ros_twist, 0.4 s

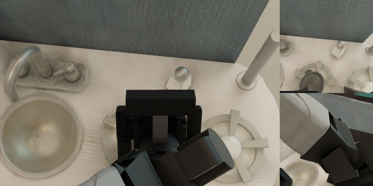R 182 -137 94, 74 4 -67, 7 -100 1, 74. Camera 13 -119 823, 32 2 -95, 7 -100 0

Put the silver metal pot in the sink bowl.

twist: {linear: {x: -0.028, y: 0.021, z: -0.011}, angular: {x: 0.01, y: 0.00, z: 0.11}}
gripper: {position: 0.074}
